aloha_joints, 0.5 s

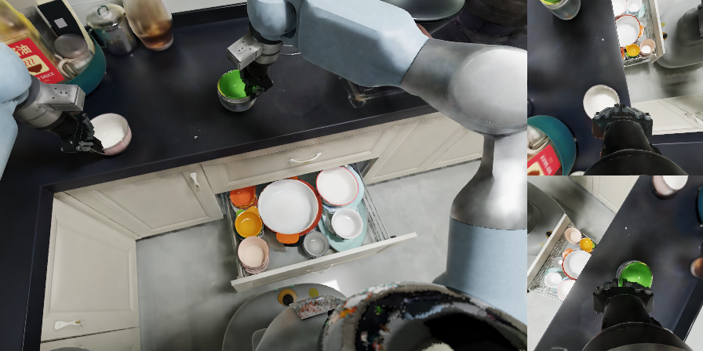R joints -112 -81 86 59 44 -7 -71, 632 3 812, 23 14 -96, 82 50 27, 12. L joints 88 62 -35 -71 -60 -16 68, 555 396 807, 15 -3 -99, -97 20 -16, 4. Camera 117 89 1379, 43 -10 -90, -24 -97 0
[1.529, 1.076, -0.603, -1.234, -1.038, -0.272, 1.187, 0.04, -1.953, -1.417, 1.496, 1.033, 0.768, -0.114, -1.234, 0.12]

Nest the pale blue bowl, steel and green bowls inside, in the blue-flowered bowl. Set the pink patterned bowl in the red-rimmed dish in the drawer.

[1.505, 1.088, -0.619, -1.167, -1.069, -0.288, 1.282, 0.00, -1.921, -1.432, 1.514, 0.959, 0.783, -0.083, -1.310, 0.00]
